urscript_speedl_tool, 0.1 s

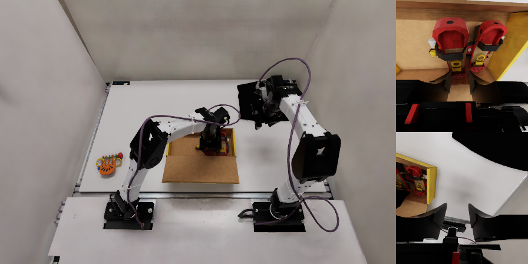R 270 781 541, -10 94 33, 97 1 26, 55. L 37 888 473, 6 98 17, 100 -5 -2, 44. Camera 946, -2 84 54, 100 2 0

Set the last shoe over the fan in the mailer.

speedl(in_tool([0.000, 0.000, 0.000, 0.00, 0.00, 0.00]), a=5) # right
rq_move(95) # right
speedl(in_tool([0.000, 0.000, 0.000, 0.00, 0.00, 0.00]), a=5) # left
rq_move(255) # left
